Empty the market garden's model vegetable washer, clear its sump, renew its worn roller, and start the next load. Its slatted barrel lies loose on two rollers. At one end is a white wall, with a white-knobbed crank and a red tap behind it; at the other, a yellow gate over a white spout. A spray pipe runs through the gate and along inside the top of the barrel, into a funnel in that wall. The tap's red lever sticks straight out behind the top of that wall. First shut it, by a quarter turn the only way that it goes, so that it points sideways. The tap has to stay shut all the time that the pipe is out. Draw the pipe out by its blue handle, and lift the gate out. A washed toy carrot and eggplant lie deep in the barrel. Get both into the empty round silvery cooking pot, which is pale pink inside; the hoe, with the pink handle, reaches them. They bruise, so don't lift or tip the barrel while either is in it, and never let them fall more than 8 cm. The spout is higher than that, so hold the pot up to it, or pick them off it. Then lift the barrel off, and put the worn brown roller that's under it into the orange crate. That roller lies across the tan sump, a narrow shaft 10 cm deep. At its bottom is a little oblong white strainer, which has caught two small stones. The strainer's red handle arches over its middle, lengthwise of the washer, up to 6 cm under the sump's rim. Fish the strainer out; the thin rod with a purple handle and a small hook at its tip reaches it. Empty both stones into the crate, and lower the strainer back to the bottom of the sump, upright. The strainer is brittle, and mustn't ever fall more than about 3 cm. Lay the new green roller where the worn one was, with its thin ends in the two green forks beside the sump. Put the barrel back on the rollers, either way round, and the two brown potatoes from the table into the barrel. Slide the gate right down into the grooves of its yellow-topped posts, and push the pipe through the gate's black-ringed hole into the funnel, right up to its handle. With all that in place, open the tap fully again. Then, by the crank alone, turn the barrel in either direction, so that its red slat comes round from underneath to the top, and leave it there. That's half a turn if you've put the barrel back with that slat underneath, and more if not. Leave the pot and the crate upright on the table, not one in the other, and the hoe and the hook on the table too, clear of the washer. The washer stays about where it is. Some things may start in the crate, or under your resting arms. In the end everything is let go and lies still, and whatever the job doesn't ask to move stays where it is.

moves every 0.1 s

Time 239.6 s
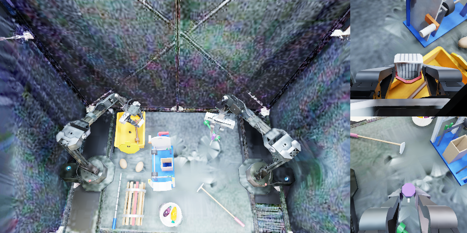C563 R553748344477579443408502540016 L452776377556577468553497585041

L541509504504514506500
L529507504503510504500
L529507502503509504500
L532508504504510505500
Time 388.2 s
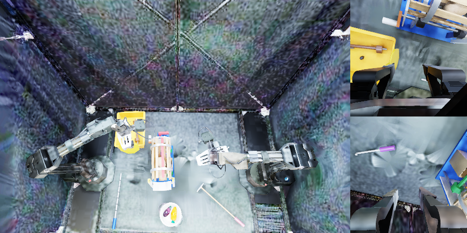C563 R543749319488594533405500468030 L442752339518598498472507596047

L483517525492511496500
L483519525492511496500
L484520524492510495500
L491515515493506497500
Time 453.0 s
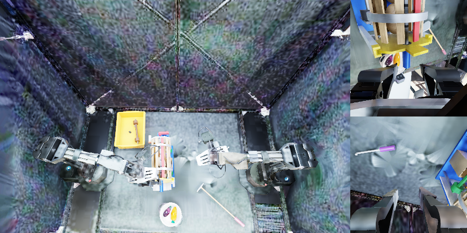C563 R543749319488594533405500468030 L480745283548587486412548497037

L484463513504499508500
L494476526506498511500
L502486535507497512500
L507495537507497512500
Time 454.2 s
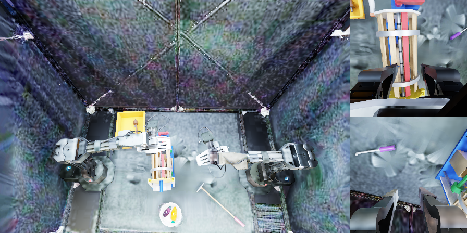C563 R543749319488594533405500468030 L485737320513598512401514498037

L513506538505497510500
L512508536505497509500
L510508531504498508500
L508508526503498507500
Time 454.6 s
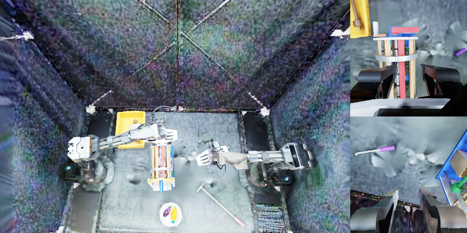C563 R543749319488594533405500468030 L488739333503598518400504496037

L507506520502498506500
L506506515501499505500
L504503508
L504503506501499502500
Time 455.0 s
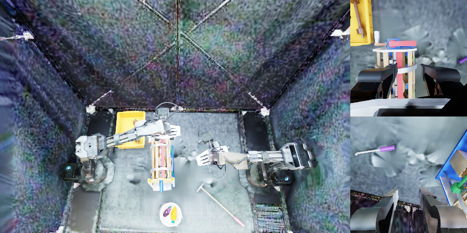C563 R543749319488594533405500468030 L490741339498598519400499495037

L504503505
L504504505501499502500
L503504505
L502503504
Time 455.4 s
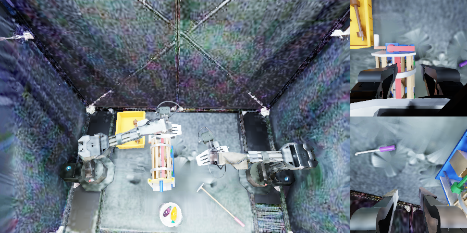C563 R543749319488594533405500468030 L491742341496598521400497495037

L502502504500499502500
L503502504
L502503504500499502500
L502502501
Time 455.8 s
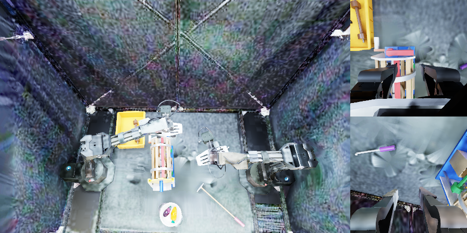C563 R543749319488594533405500468030 L491743343495598521400496494037

L502501499
L501501498
L501501498
L501500498
L501501498
L501501498
L501500498
L501501498
L501500498
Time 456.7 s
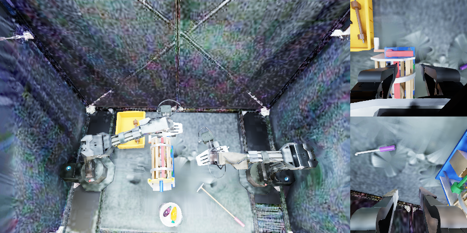C563 R543749319488594533405500468030 L491743343494598521400496494037

L501501498
L501501498
hold
L501500498
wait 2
L501501498
L501501498
hold
L500500498
hold
L500500498
L500501498
L501500498
L500501498
L500500498500500500462
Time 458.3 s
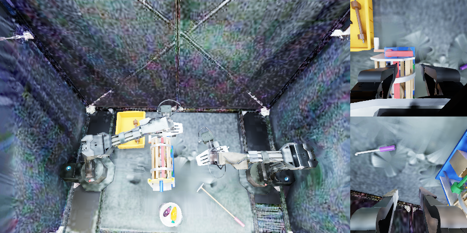C563 R543749319488594533405500468030 L491743343494598521400495494031

L500501498500500500462
L500500498500500500476
hold
hold
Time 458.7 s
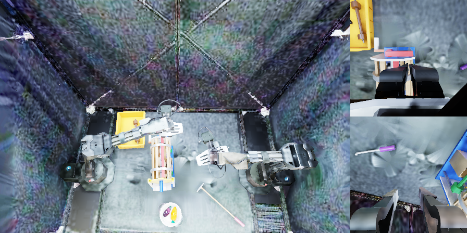C563 R543749319488594533405500468030 L491743343494598521400495494000

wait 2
L498509498
L497516497
L497518498
L498515499
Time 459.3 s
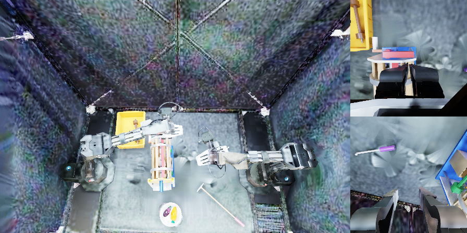C563 R543749319488594533405500468030 L491749343493598521400494494000

L498508506
L498503512
L496499518
L494498522
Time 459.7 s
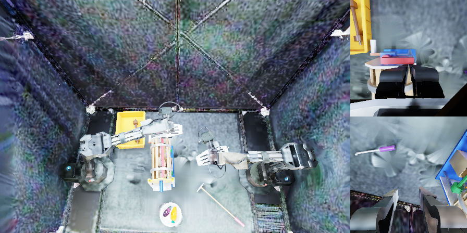C563 R543749319488594533405500468030 L491751346494598521400495494000

L494498522
L493498523
L491497524
L489498524
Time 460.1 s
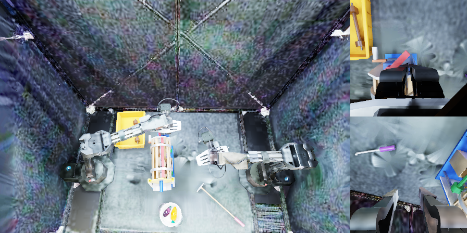C563 R543749319488594533405500468030 L490751351494598520400495495000

L490498520
L490499515
L489498512
L489497510
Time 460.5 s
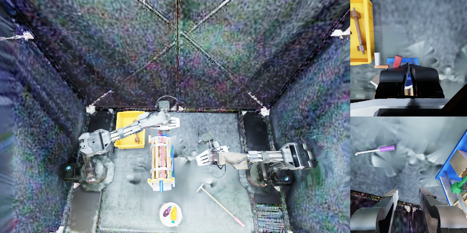C563 R543749319488594533405500468030 L488751355494598521400495495000

L489496510
L491497508
L491497506
L491497505
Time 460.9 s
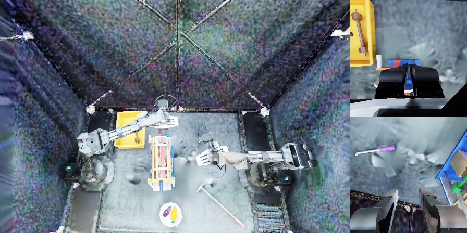C563 R543749319488594533405500468030 L486751356494598521400495494000

L489496506
L489497507
L491496506
L491496506
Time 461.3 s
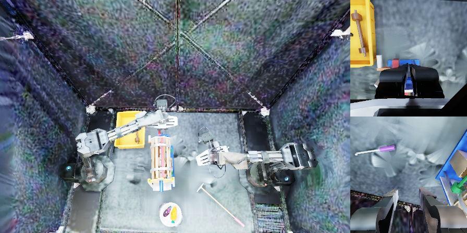C563 R543749319488594533405500468030 L486751356495598521400496495000

L492497506
L492498506
L492497506
L492497506
L492497506
L492497506
L492497506
L492498506
L492497506
L492497506
L492497506
L492497506
L492497506
L493498506
L495499504
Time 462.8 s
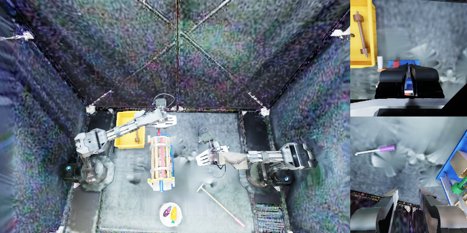C563 R543749319488594533405500468030 L484750357495598521400496495000

L496500502
L498501501
L498500501
L499500502
hold
L503495502
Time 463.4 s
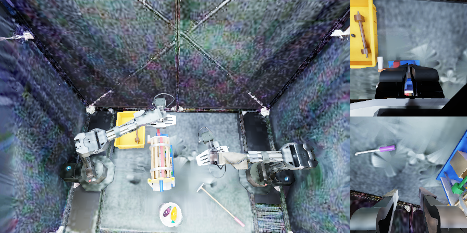C563 R543749319488594533405500468030 L484750357495598521400496494000

L508489501
L509474501
L510464498
L502466498497502498500
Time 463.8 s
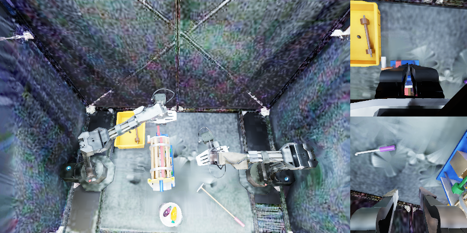C563 R543749319488594533405500468030 L484740358493598520400495493000

L495474500494504496500
L484491504490505491500
L475499507488506487500
L471508506487507483500
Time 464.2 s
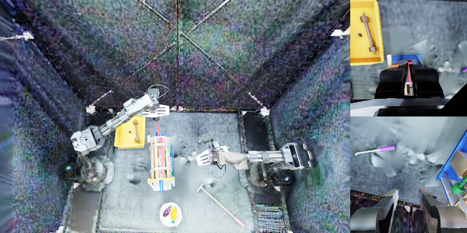C563 R543749319488594533405500468030 L476737361503600509400503500000

L472515504487507482500
L478523498487506482500
L483527495488505481500
L488533491488504481500
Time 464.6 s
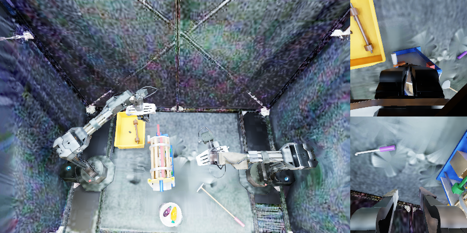C563 R543749319488594533405500468030 L465745362523597493403523505000

L491535490488504480500
L493538489488502480500
L495537489489501480500
L499526491492500486500
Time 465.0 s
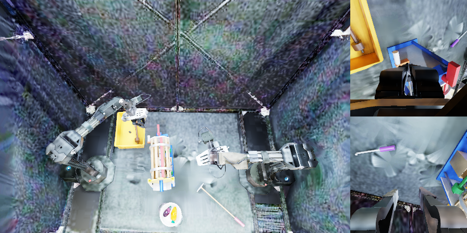C563 R543749319488594533405500468030 L460758360543588480410544504000

L500523492493499488500
L501521490494499489500
L500521492495498489500
L500518494495498490500
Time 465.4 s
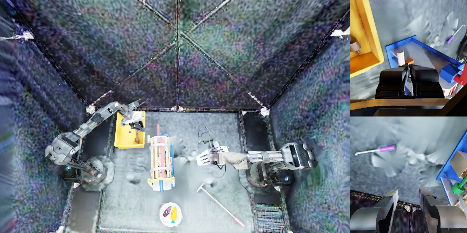C563 R543749319488594533405500468030 L457765357553581476416555501000

L503512496496499493500
L504510496497499495500
L504510496497499495500
L503510497497499496500
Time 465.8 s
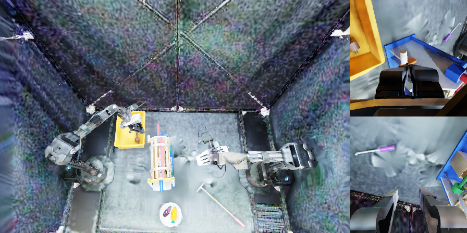C563 R543749319488594533405500468030 L456768356558578475420560499000

L503509498497499496500
L504508498497499496500
L504509498497499497500
L504510498497499497500
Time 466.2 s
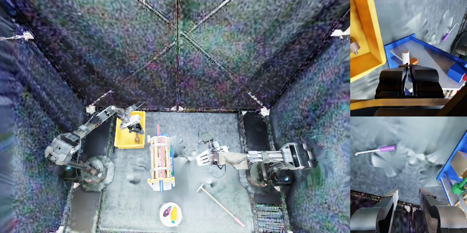C563 R543749319488594533405500468030 L456770356561575474422563498000

L504510497497499497500
L504508498497499498500
L505506498
L505505499
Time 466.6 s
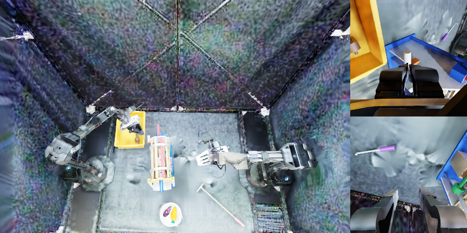C563 R543749319488594533405500468030 L455771355562574474423564497000

L506504499
L505504499
L505504499
L505504499
L505504499
L505504499
L505503499
L504502499
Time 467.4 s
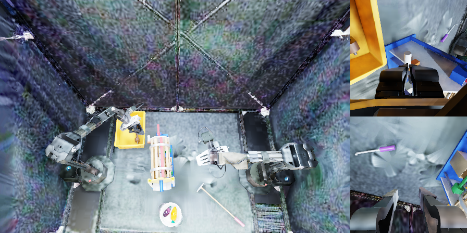C563 R543749319488594533405500468030 L456772356563573474423564495000

L503501498
L503500498
L502500498
L502500498
L502500498
L502500498
L502500498
L502500498
hold
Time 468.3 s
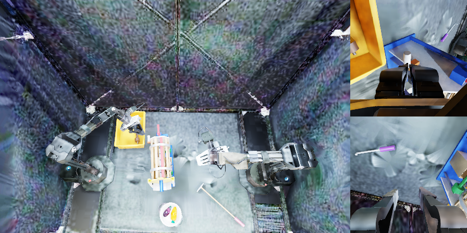C563 R543749319488594533405500468030 L456772355563573473423564496000

hold
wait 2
L502505499500500500534
L504509498500501500534
L506512497499500500525
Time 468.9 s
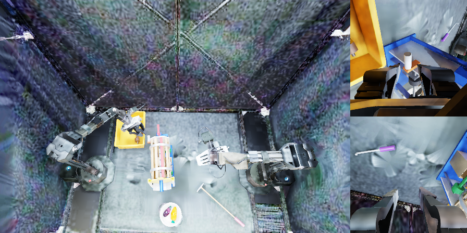C563 R543749319488594533405500468030 L457774355563573473423564496031

L507513496500500500506
L508513496
L508512496
L507511496
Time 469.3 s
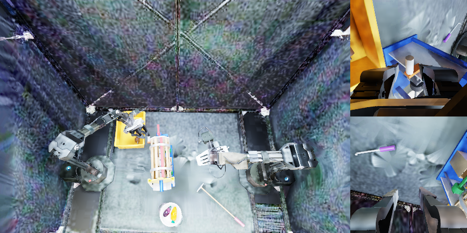C563 R543749319488594533405500468030 L460778354563573473423564496033

L506509496
L505507498
L504505498
L504505498
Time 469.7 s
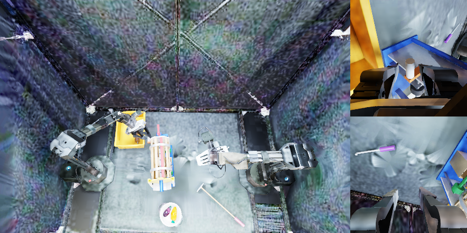C563 R543749319488594533405500468030 L462780353563573473424564496033

L504505498
L503505498
L503504498
L501503498
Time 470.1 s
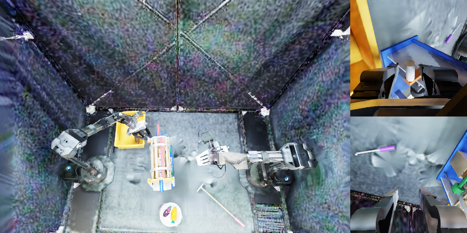C563 R543749319488594533405500468030 L464782352563573473424564496033

hold
hold
hold
L498500499499500500466
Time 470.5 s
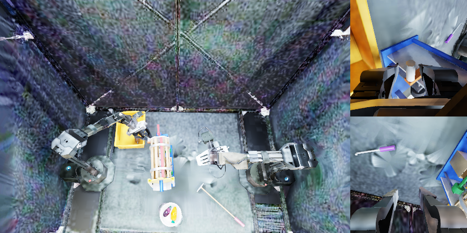C563 R543749319488594533405500468030 L464782352563573473423564496027

L497500499499500500466
L497499500500500500480
L497501500500500501485
L497501499500500501485
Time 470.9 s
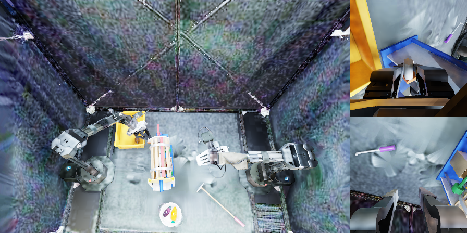C563 R543749319488594533405500468030 L464782352563573473424564496016

L497500500500500501485
L497500499
L497500500
L497500500
L497500500
L497500500
L497500499
L497500499
L497500500
L497500500
L497500500
L497500500
L497500500
L499503500
L502505501
L506510501
L509514501
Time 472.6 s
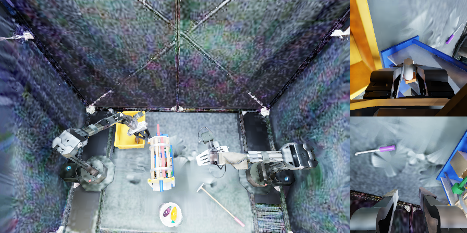C563 R543749319488594533405500468030 L464784352563573473423564496016

L513513501
L516509502
L518505502
L519501502
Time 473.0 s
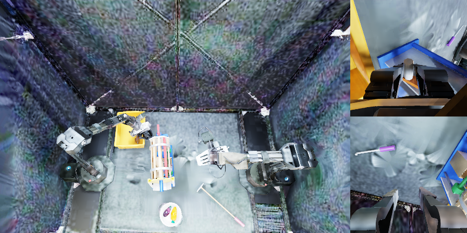C563 R543749319488594533405500468030 L469787352562573473423564496016

L519495502
L519491502
L517486503
L516481502
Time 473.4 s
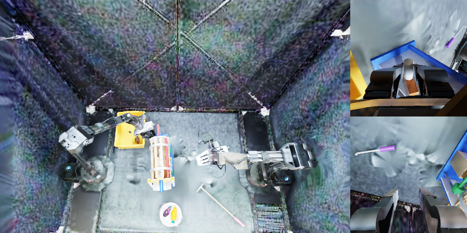C563 R543749319488594533405500468030 L473786353561575473422562495016

L512477502
L508474502501500497490
L501472502501500497490
L497473501502501497490
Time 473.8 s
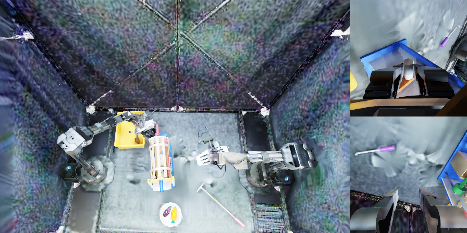C563 R543749319488594533405500468030 L475780353562573473423563494016

L491478500
L487483500
L484490500
L482495500
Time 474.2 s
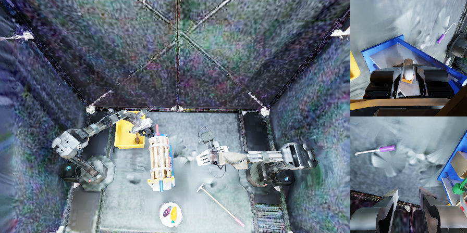C563 R543749319488594533405500468030 L471775352563573473424564495016

L481502499
L482506500
L484513500
L486518500
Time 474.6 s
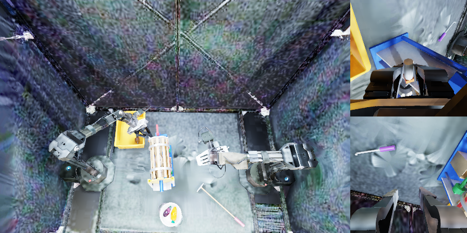C563 R543749319488594533405500468030 L465775352564572473424565495016

L491522501
L496523501
L504519502
L508516503
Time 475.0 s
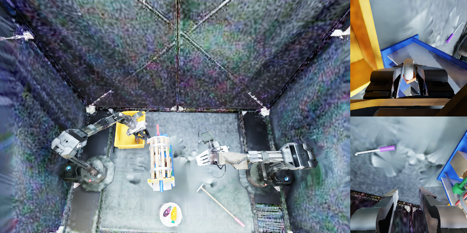C563 R543749319488594533405500468030 L463783352562573472423564496016

L512514503
L515511503
L518507503
L520504503
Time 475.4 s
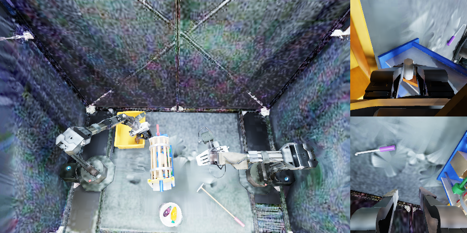C563 R543749319488594533405500468030 L468787352563573473423564495016

L520499503
L520495503
L518489503
L517486502
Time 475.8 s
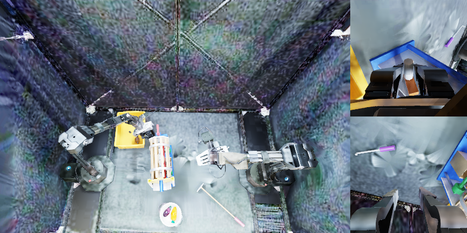C563 R543749319488594533405500468030 L472786353562574473423563495016

L514482502
L511478503
L506475502
L501473502
